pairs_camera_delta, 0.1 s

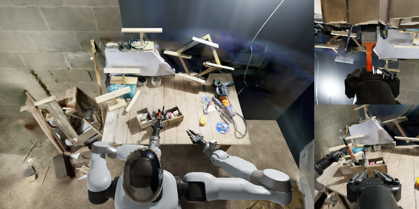R 227 192 1296, -52 -47 71, 85 -28 44, 21. L 17 68 1332, 16 -89 43, -98 -11 13, 21. Camera 1369, 0 -56 -83

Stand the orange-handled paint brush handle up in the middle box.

R: position x=+0 y=+0 z=+0 rotation rx=+0.0 ry=+0.0 rz=+0.1 grip=+1 | L: position x=-2 y=+14 z=+24 rotation rx=-0.8 ry=-0.6 rz=-0.2 grip=-15
